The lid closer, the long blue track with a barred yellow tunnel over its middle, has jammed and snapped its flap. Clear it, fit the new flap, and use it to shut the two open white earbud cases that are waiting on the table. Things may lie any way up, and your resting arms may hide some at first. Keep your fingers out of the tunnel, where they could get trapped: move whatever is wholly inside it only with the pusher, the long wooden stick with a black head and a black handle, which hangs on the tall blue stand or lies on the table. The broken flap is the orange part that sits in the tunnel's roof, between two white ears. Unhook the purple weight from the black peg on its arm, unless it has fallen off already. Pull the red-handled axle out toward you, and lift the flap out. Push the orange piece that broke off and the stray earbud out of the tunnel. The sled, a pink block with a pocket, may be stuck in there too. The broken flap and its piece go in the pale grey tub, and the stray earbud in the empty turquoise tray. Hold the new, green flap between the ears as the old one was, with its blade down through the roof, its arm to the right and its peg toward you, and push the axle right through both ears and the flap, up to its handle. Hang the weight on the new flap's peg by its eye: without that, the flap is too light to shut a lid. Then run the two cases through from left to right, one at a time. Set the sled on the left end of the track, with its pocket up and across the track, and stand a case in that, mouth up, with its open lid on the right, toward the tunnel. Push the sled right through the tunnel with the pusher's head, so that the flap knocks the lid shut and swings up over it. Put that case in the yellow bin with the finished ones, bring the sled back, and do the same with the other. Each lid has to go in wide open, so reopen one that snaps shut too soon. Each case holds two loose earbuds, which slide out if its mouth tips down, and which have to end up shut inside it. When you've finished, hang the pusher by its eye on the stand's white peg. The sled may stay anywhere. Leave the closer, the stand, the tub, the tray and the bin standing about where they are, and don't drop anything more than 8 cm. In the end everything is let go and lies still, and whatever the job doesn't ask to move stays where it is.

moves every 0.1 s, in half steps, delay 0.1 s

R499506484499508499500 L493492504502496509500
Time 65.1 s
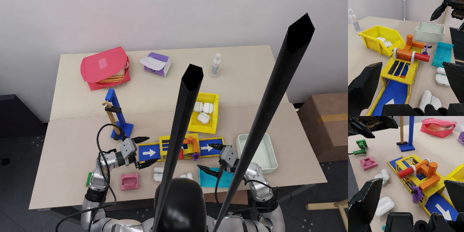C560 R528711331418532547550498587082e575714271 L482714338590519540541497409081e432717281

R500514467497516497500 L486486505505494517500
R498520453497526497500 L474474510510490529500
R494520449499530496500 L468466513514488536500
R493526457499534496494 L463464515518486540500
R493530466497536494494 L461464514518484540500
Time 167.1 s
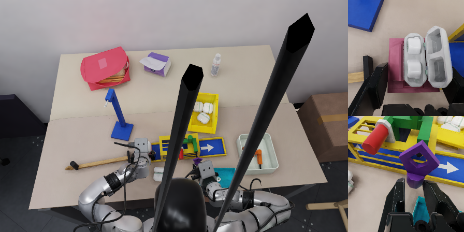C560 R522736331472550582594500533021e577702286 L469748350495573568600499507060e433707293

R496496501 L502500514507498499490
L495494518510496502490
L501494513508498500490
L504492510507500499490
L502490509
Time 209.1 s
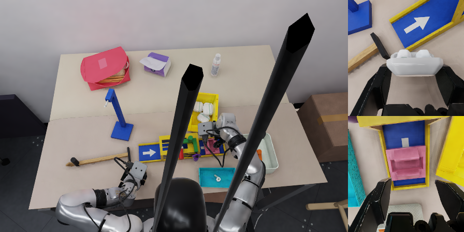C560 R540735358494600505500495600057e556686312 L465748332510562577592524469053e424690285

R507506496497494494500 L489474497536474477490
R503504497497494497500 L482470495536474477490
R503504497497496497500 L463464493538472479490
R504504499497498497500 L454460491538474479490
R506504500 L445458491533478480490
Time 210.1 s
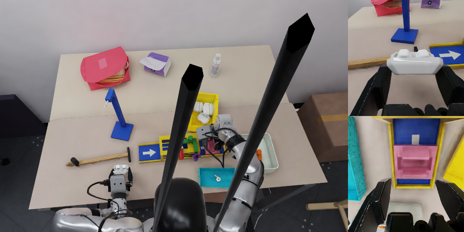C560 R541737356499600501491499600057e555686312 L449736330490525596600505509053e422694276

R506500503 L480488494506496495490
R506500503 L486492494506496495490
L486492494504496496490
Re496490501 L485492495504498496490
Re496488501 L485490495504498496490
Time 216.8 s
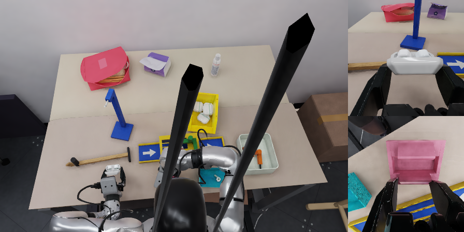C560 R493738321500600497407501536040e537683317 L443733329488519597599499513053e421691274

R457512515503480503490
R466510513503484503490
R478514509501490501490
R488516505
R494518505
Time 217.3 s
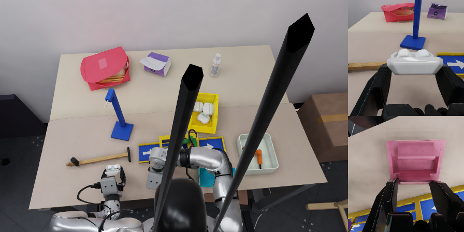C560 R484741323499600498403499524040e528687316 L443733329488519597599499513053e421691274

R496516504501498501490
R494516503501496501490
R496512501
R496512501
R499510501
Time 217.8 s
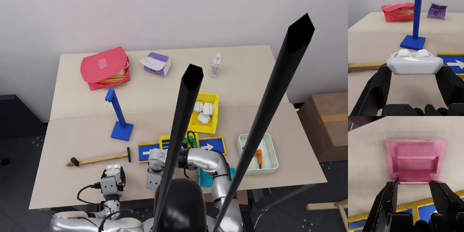C560 R484745324498600498403499522040e527689316 L443733329488519597599499513053e421691274

R500508500
R500502500
hold
hold
hold
R499500499500500500518
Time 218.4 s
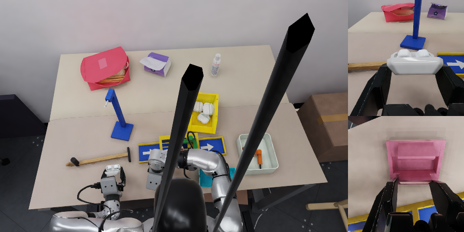C560 R484746324498600498403499522040e527690316 L443733329488519597599499513053e421691274

R500500500500500500518
R500500500500500500514
hold
R500476500
R501452499
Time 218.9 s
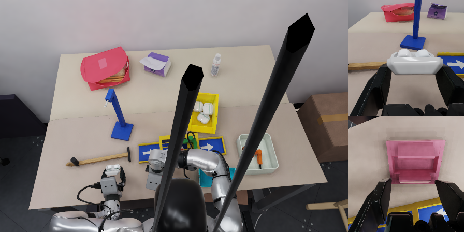C560 R484746324498600499403499522057e527689316 L443733329488519597599499513053e421691274

R513442499500510506500
R523448495498518510500
R540452493498530515500
R546450491496534520500
R554452491498538521500 L524500497500504500490
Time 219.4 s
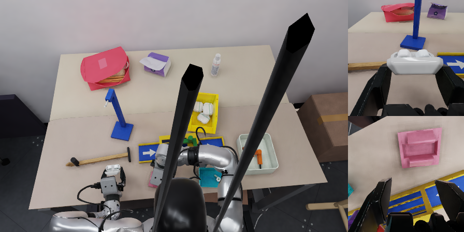C560 R491734326491600501408491537057e538682316 L443733329488519597599499513053e421692274

R553456489498536521500 L548500493500510500490
R548466491498532521500 L575502490499518499490
R544472492498530518500 L585500492500520500490
R537478493498524515500 L582500492500520500490
R545478496496528517500 L582502492500520500490
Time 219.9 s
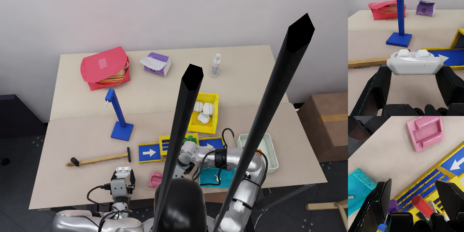C560 R503726326479598505421480557057e555678311 L455734327496521598600499504053e422696276

R555480498496534520500 L578506490500520500490
R564480501498538521495 L581510491500520500490e515550508
R564482501499536523495 L575512490501518501490e518552502
R564488504499536523494 L570514493501516501490
R564490504498534524500 L567512498503516500490
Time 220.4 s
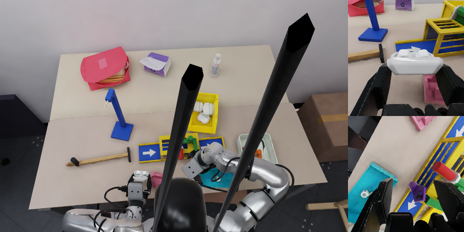C560 R518723327468594513443470577052e570677299 L471737324509523597600499491053e425706278

R563494507498536524495 L555518495501514501490
R562498508499534523500 L544516498501512501490
R539500507499522517500 L528510498503508500490e512526489
R532502506498518515500 L523508498501506499490e508522485
R532506506497518514500 L518502502
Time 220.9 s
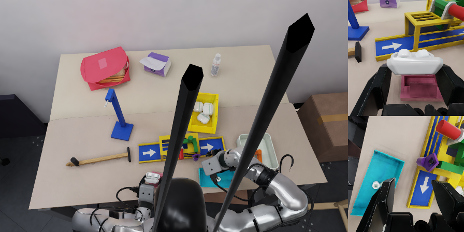C560 R531722328459589522467463587047e578676285 L481742323517524596599499483053e429713279

R539506507497522511500 L520498504504504499490
R530506505497516511500 L517500501
R520506504497512508500 L513500499
R517506501495510507500 L511500500501504499490
R515506502497510506500 L511500500
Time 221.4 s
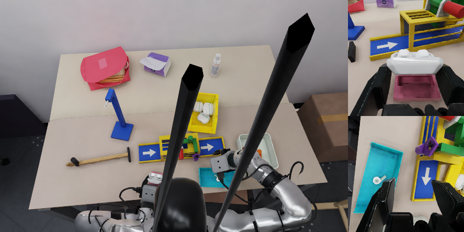C560 R537722330456586527479461590047e579675281 L483742323518523596598500481053e430716278

R520506501497512506500 L513500499e503510486
R518508502497512506500 L513500499e505512485
R518506502495510507500 L513498502
R514506501495508507500 L513494505
R511504498497506506500 L510496502
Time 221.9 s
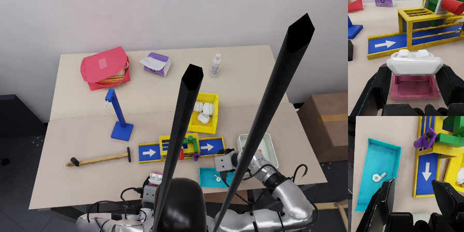C560 R541723331455585529485461591047e579675279 L485743323519523595598500481053e431717276

R506504497497506503500 L506496500
R504504499 L507496499
R503506497 L507496499
R502504496 L506496500
R503504497 L504496502
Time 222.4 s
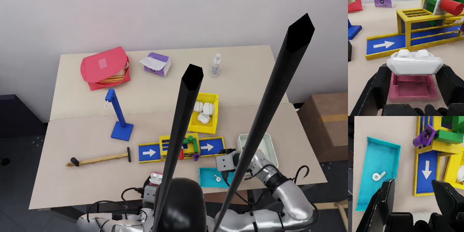C560 R541723331455584530487461591047e579675279 L485743323519523595598499480053e431718276

L503496500
hold
hold
hold
hold
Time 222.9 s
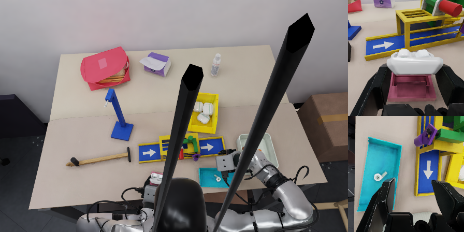C560 R542724330455584529488462592047e579675279 L486743323520523595598499480053e431718276

L501500501
L501502504501502499490
L500514503
L498522504
L497518503
L499518501
L497518500
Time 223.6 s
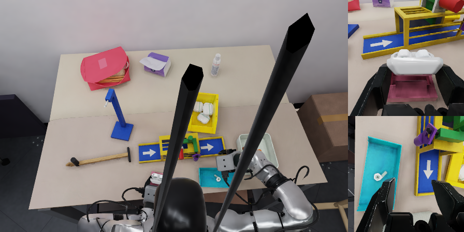C560 R542724330455584529488462592047e579675279 L486745323521522595598498479053e432719276

L497522500
L496518498
L497518500
L499518499
L499516499
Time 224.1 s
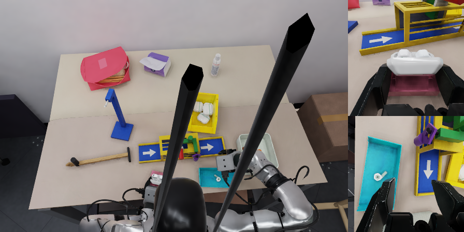C560 R542724330455584529488462592047e579675279 L486748323521521595598498479053e433720275

L499510499
L499506499
L499504499
L499504499
L499504499
L499504499
L499504499
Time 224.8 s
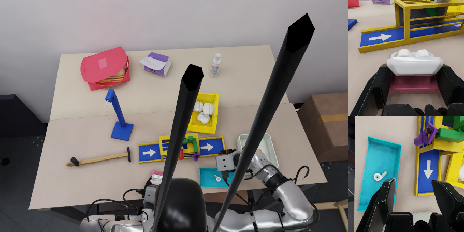C560 R542724330455584529488462592047e579675279 L486750323521521595598498479053e433721275

hold
hold
L499502499499500501520
L499502499499500501520
L499502499499500501515
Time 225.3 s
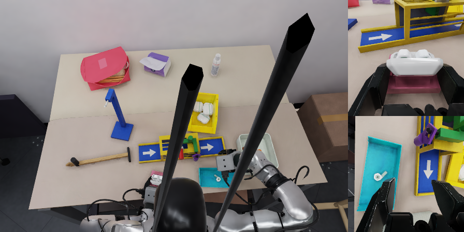C560 R542724330455584529488462592047e579675279 L486750323521521595598498479063e433720275

hold
L500476500
L500452500
L500444497499504501500
L500450494499510501500
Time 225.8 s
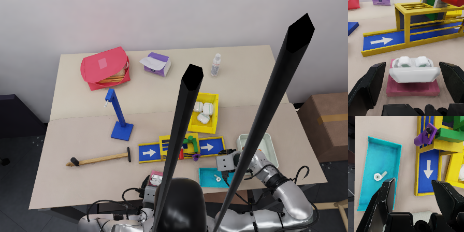C560 R542724330455584529488462592047e579675279 L485746323521522595598499479072e431718276

L496464490495524507500
L496472487493534510500
L496478484490540512500
L501480483490542509500
L496482484488542511500
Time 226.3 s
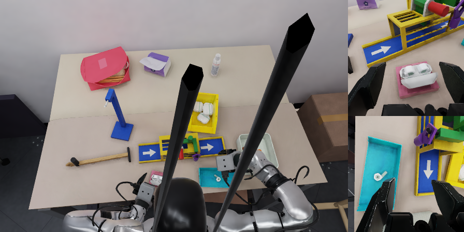C560 R542724330455584529488462592047e579675279 L483739320537529588591506459072e424704276

L496484487490542512500
L495486488490542512500
L498490489490542509500
L495494491488542511505
L490496498491540514505
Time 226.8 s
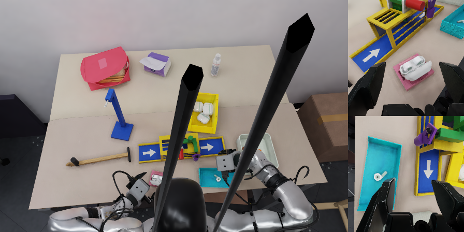C560 R542724330455584529488462592047e579675279 L482737316560541569572510431072e421687273

L487496501492540515500
L486500502492540515500
L487504507492540515500
L485506511492540515500
L485508514494538517500
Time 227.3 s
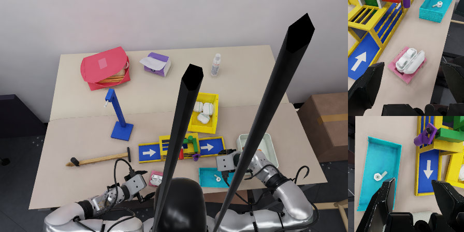C560 R542724330455584529488462592047e579675279 L480737314574552543545510411076e421681272

L487508515495538515500
L488510519495538515500
L491512522495540515500
L491516525496540517500
L490518528496538517500
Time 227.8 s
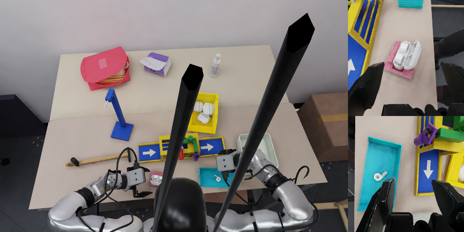C560 R542724330455584529488462592047e579675279 L478740314578561514514505401076e422685278

L492518529498532515500
L495512530501524513500
L493508528501518510500
L495504527502514509500e511522520
L498502527503514506500e511522520
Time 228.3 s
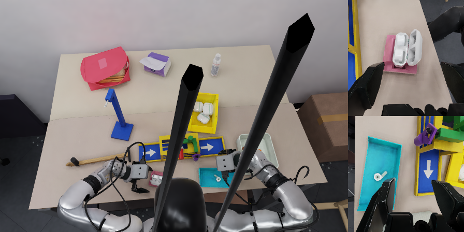C560 R542724330455584529488462592047e579675279 L477746316572569492489500401076e425691287

L500500530504512504500
L500498530504512504500
L499494525506506503500
L499490523506502500500
L499488520507498499500
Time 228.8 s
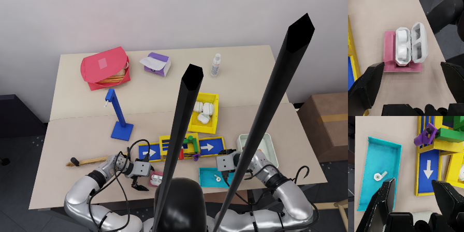C560 R542724330455584529488462592047e579675279 L477749317568572483479497402076e427695290

L501488518509498498500
L501486518509498498500
L501486518506498497500
L501488516
L501492510
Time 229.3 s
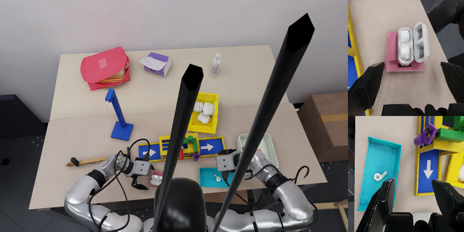C560 R542724330455584529488462592047e579675279 L477748318568572484479499402076e427695291

L503494506
L503498503
L501498501
hold
hold
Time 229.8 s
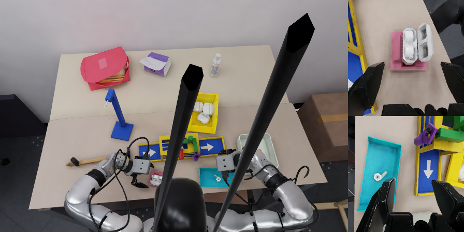C560 R542724330455584529488462592047e579675279 L477747320568571486480500402076e427695291

L514514501
L530526503
L533532500
L523536495
L517534492
L519532491
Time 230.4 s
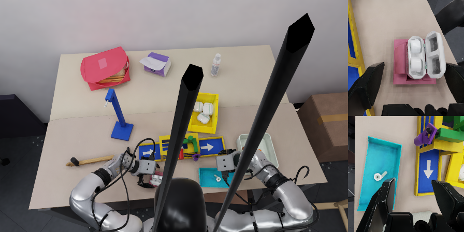C560 R542724330455584529488462592047e579675279 L483751320569571486480500402076e430698293

L509524492
L505516493
L499510493499500501493
L499508493499502501493
L497506494499502501495
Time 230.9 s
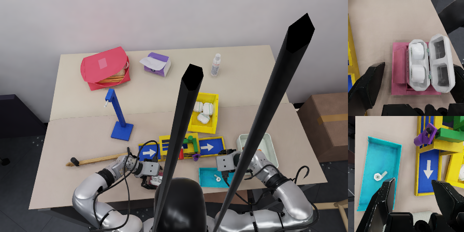C560 R542724330455584529488462592047e579675279 L485754320569571486480500402072e431700294

L499506496
L499506496
L499506496
L499504496500500500479
L499502499500500500479
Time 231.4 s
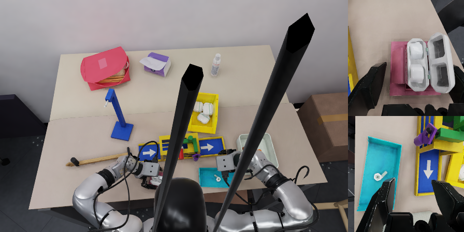C560 R542724330455584529488462592047e579675279 L485755319569571485479500402065e431700294

L500500500500500500488
L500500500500500500489
L500500500500500500489
L500500500500500500489
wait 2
L497476500
L497454500
L487450504501490499490
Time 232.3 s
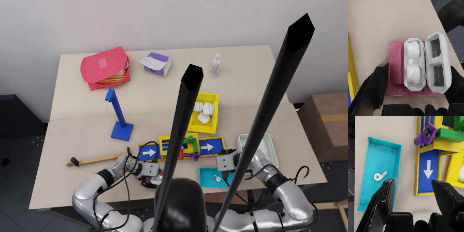C560 R542724330455584529488462592047e579675279 L484753319567572485480499402060e430698293

L478460512502480496490
L462474521502466496490
L458478528502460496490
L456480529502456496490
L461480531502454496490
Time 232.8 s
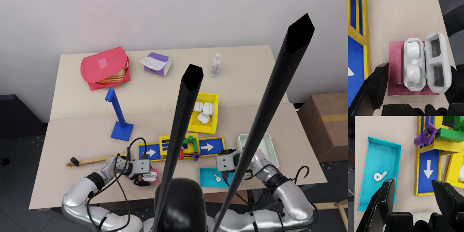C560 R542724330455584529488462592047e579675279 L476748322569573499500499400060e426693288

L463482531502454496490
L466482531502454496490
L469484531503454497490
L469484531503454497490
L475484532503454497490
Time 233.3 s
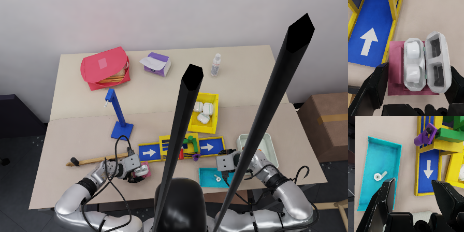C560 R542724330455584529488462592047e579675279 L468747327565573523535499406060e423689283

L475486532503454497490
L479486530503454497490
L480488532503454497490
L486488532503454497490
L486488532503452497490
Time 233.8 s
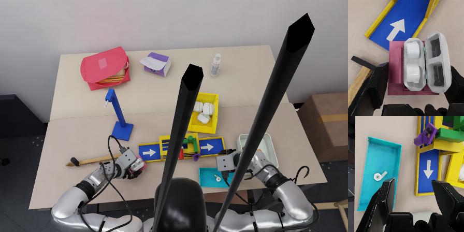C560 R542724330455584529488462592047e579675279 L464746334553572544564500423060e422687280

L490488531500452497490
L496490531502454496490
L502490531503454497490
L504488534503454497490
L506488533503454497490e506530519
